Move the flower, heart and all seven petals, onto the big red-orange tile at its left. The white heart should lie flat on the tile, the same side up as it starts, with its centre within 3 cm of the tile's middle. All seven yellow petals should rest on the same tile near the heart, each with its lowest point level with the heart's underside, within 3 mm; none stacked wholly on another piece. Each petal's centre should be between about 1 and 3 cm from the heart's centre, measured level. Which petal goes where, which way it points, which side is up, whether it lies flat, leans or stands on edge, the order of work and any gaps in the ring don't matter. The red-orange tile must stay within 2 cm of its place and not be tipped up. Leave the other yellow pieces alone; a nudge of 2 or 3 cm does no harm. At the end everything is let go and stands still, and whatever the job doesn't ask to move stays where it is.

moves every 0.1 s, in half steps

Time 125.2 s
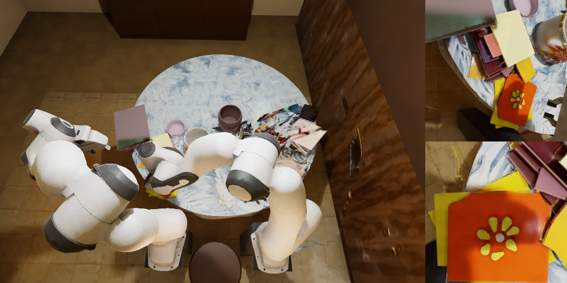C563 R441774341501600500544500590019e532656307 L381731355547588498588453495079e433637276

R493504500
R493504503
R493504503
R496504502
R496504502
R496504502
R496504502
R496504502
R496504502
R496504502
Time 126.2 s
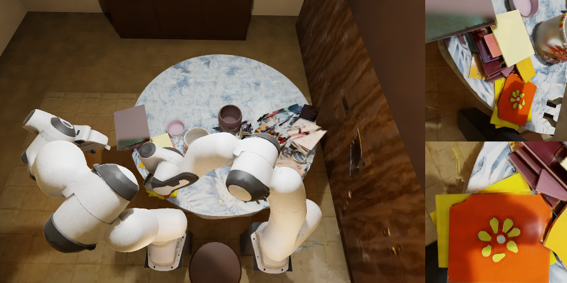C563 R440774340500600500544500590019e532656307 L381731355547588498588453495079e433637276

R496504502
R496502502
R496500502
R496500502
R496498502
hold
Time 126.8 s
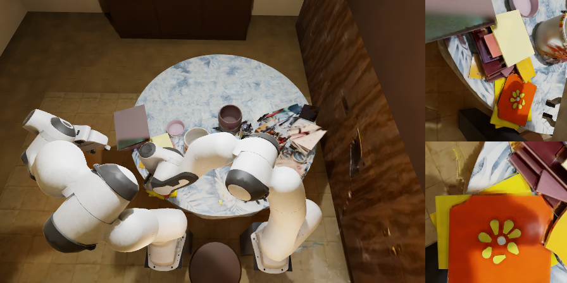C563 R440774341500600500544500590019e532657308 L381731355547588498588453495079e433637276

hold
hold
hold
hold
hold
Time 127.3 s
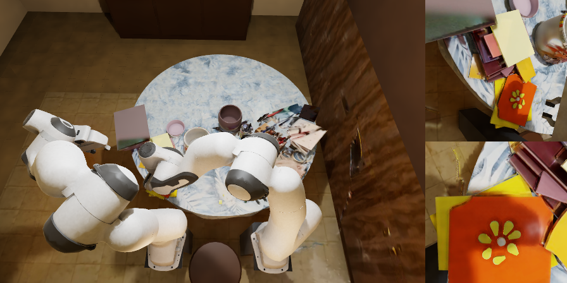C563 R440774341500600500544500590019e531657308 L381731355547588498588453495079e433637276

hold
hold
hold
hold
hold
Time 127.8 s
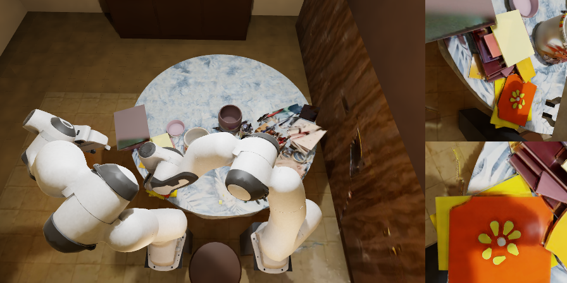C563 R440774341500600500544500590019e531657308 L381731355547588498588453495079e433637276

hold
hold
hold
hold
hold
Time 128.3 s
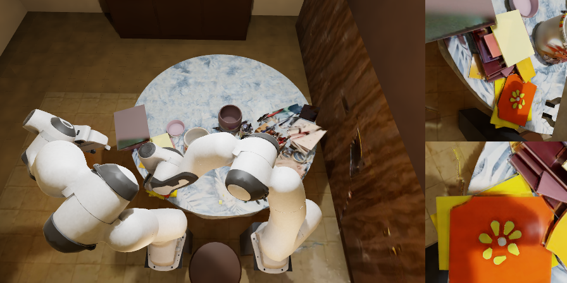C563 R439774341500600500544500590019e531657308 L381731355547588498588453495079e433637276

done
